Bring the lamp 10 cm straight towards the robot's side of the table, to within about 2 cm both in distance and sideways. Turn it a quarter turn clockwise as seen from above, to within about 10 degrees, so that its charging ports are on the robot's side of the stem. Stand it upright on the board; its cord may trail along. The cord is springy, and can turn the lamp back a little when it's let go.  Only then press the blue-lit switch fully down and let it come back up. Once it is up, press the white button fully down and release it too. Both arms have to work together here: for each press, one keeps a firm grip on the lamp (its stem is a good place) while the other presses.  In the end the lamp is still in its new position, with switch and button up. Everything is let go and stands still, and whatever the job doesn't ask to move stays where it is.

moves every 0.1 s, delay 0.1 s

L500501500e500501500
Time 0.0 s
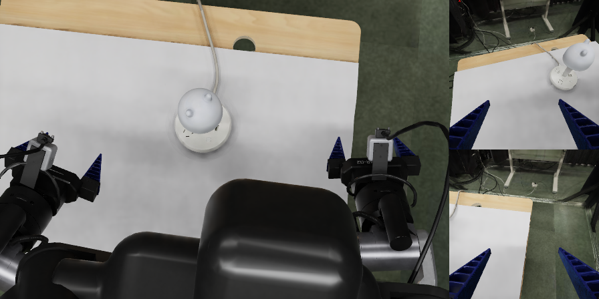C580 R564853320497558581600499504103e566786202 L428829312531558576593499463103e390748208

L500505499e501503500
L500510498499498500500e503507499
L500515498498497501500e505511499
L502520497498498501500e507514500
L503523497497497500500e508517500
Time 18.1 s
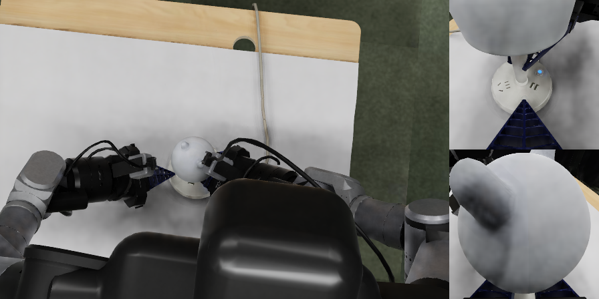C580 R478870309419549532537501593022e574783264 L471879304582555515518500402000e410785255

L504503501
L503505500
L503503500
L502502500
L502502500
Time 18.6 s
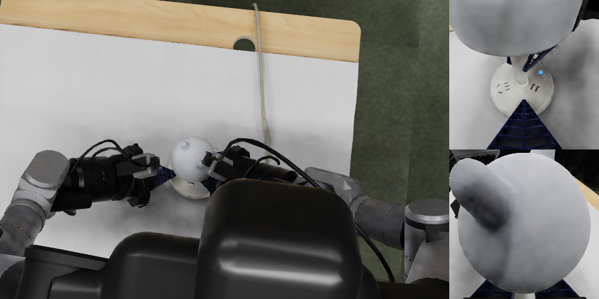C580 R478870309419549532537501593022e574783264 L472881305582555515518500402000e412786256

L502503500
L502503500
L501502500
L500502501
L500502501
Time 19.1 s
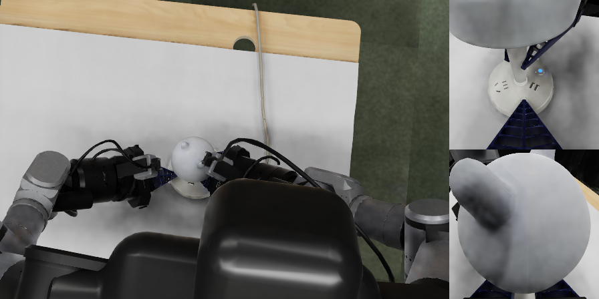C580 R478870309419549532537501593022e574783264 L472882304582555515518500402000e413787257

L501502501
L501503501
L500503501
L500500500
hold
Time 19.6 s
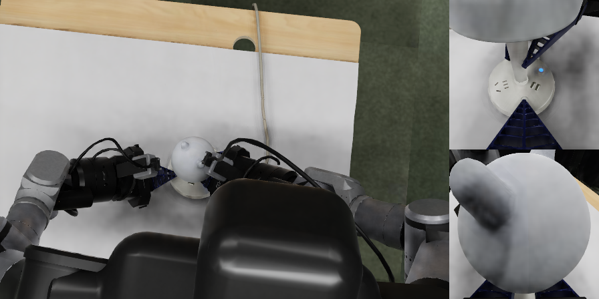C580 R478870309419549532537501593022e574783264 L472883305583554515518500402000e415787258

hold
hold
L500503499
L500504499
L500502500
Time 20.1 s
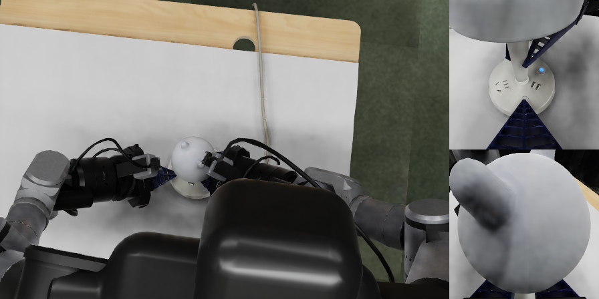C580 R478870309419549532537501593022e574783264 L472883305583554515517500402000e414787258

L499502500
L499502499
L499502499
L499502499
L499502499
L499502499
L499502499
L499500500
L499498500
L495489499
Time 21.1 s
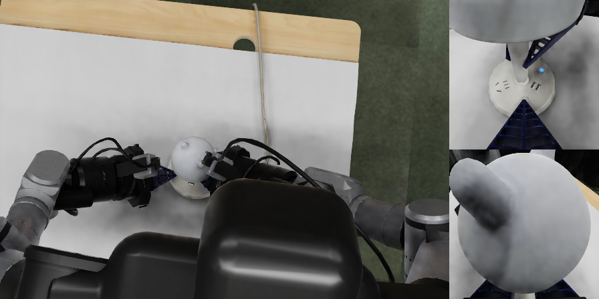C580 R478870309419549532537501593022e574783264 L472882305583555515518500402000e412786257

L492482498
L485476497500501499521
L480473496500501499521
L475472497501500499540
L476472497501500499527
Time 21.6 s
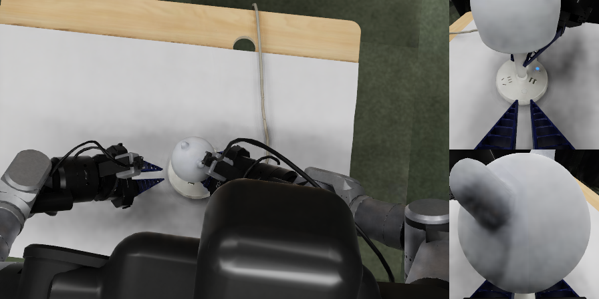C580 R478870309419549532537501593022e574783264 L462871303583554515518500402032e402780252

L482479497500500500535
L489486498500500500523
L497493500500500499512
L499497501
hold
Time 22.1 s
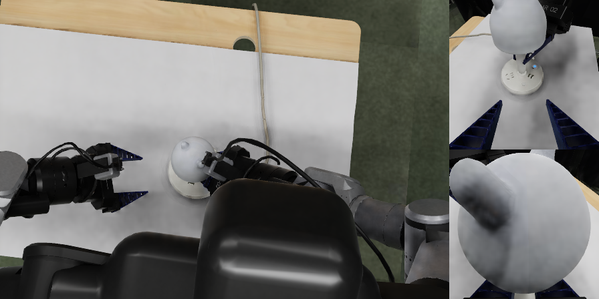C580 R478870309419549532537501593022e574783264 L457865302583554514518499402067e396775248

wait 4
R500500500500500500525
R500500500500500500525
R500500500500500500520
hold
hold
